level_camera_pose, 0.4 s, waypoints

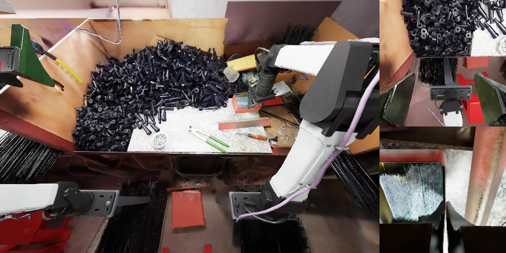R 301 453 388, 27 96 3, 8 1 -100, 2. L -407 196 257, 3 89 46, 100 -2 -3, 87. Camera 505, -1 86 52, 100 1 0
R575613347527596503508501400002 L398549314503589546600498497087

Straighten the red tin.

R570613345524597501511499401000
